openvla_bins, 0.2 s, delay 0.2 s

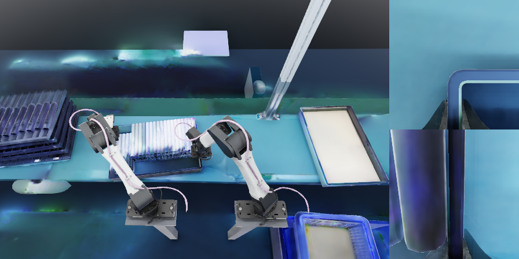R 27 139 1203, -8 35 93, 99 -7 11, 7. L -466 17 1282, -2 0 100, 99 -13 2, 8. Camera 1155, -2 -51 -86

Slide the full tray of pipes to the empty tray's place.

129 129 128 127 129 128 0 130 131 129 126 129 127 0
